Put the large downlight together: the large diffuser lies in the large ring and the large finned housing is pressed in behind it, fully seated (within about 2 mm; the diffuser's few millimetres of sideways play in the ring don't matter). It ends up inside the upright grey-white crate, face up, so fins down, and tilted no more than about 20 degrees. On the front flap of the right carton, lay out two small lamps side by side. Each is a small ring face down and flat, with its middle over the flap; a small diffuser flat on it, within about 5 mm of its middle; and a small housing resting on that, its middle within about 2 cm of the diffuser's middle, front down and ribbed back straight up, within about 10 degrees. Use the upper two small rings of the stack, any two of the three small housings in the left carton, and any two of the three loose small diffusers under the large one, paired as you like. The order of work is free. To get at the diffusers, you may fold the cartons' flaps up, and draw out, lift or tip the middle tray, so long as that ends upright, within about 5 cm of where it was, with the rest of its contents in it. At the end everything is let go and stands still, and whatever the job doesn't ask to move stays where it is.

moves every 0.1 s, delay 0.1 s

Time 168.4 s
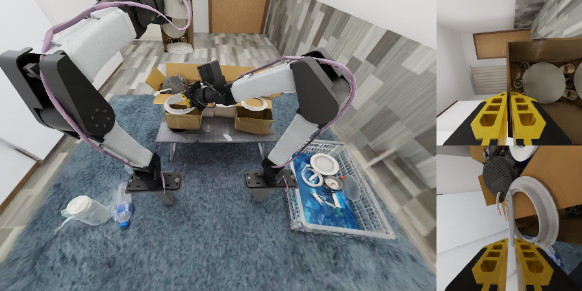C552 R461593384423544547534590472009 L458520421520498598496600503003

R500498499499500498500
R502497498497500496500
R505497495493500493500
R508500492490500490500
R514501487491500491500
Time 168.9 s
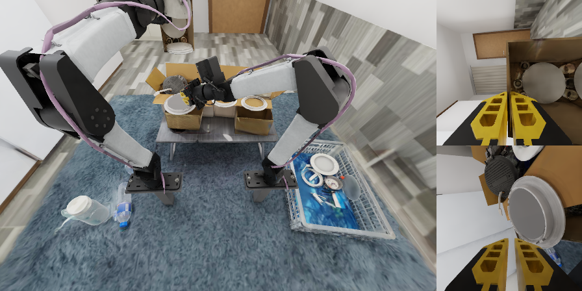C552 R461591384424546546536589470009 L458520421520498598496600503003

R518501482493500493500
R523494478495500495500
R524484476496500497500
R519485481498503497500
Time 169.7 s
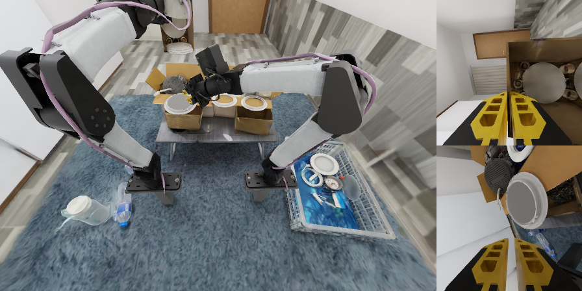C552 R466584376430553547541585465009 L458520421520498598496600503003

R509463501506528502500
R513462508508528504528
R516466514509527505528
R517468525512521508515
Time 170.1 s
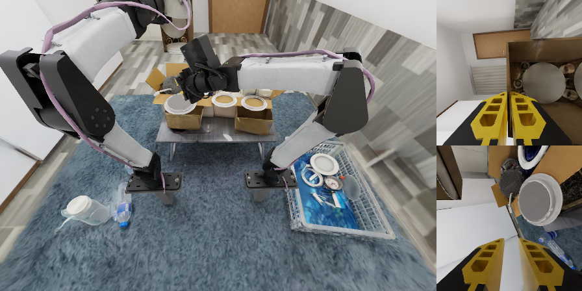C552 R463574374439547564531588465029 L458520421520498598496600503003

R514466532515515511500
R510462537518509515500
R508462540520506516500
R506469539519503514500
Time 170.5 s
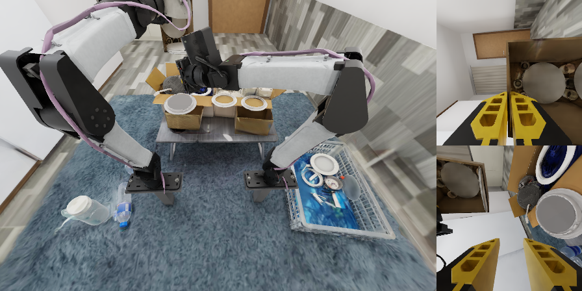C552 R465563383444530577516595475036 L458520421520498598496600503003

R500474533517501512500
R496483523513498509500
R494492518509497505500
R494498516505497503500
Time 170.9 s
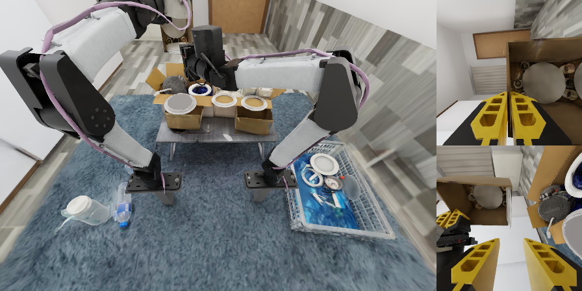C552 R466555394445510583504599490036 L458520421520498598496600503003

R495501515503498501500
R495502513
R496498511502498501500
R497494510502498502500
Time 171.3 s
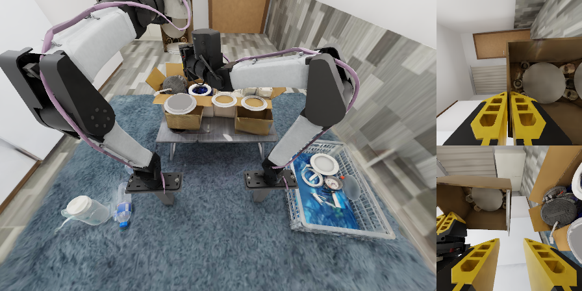C552 R464557398445508583504600492036 L458520421520498598496600503003

R498494507502498502500
R498496506
R497497507
R498497508
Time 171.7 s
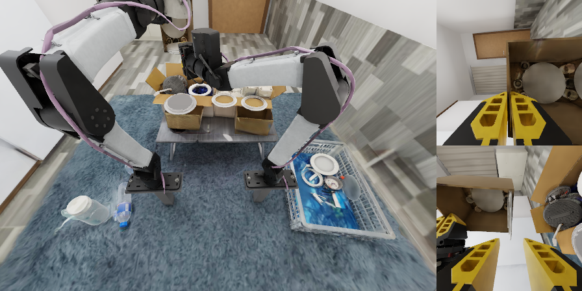C552 R464556400445507583502600494036 L458520421520498598496600503003

R498498508
R499498505
R500497503
R500497502
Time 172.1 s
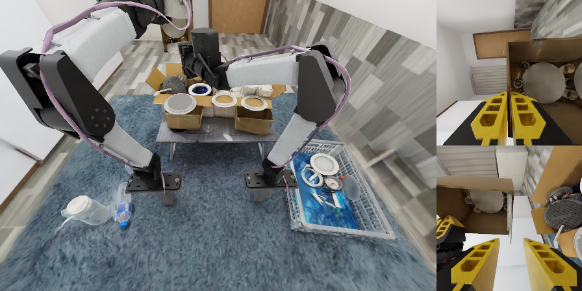C552 R463557402445506583502600494036 L458520421520498598496600503003

R501497502
R501497502
R501497502
R501497502
R501497502
R500497501
R500498500
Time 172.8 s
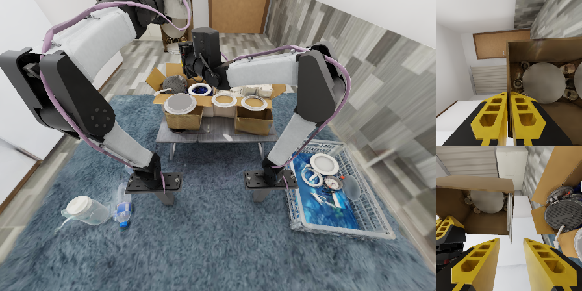C552 R463556403444506583502600494036 L458520421520498598496600503003

hold
hold
hold
R501500502500500500494
R502500504499500500494
